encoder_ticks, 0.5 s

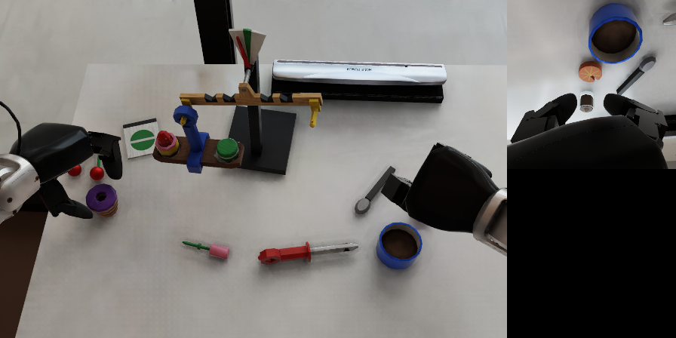R joints -38 -73 62 12 -61 -9 -36, 324 -226 65, 47 -15 -87, 29 96 0, 31, tips -13 58 126, -14 97 123, -48 37 56. L joints -50 51 -56 53 7 -30 -4, 354 192 45, -25 -44 -86, 86 -50 1, 49, tips 26 56 123, 28 114 129, 51 42 48. Camera -3 -26 708, 50 2 -87, -2 -100 -4
1613,1223,2753,2184,1352,1947,1634,31,-13,58,126,-14,97,123,-48,37,56,1474,2627,1410,2646,2127,1703,2000,49,26,56,123,28,114,129,51,42,48

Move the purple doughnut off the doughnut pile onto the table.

1613,1223,2753,2184,1352,1947,1634,36,-13,58,126,-14,97,123,-48,37,56,1478,2603,1402,2684,2144,1687,2022,56,26,56,123,28,114,129,51,43,48
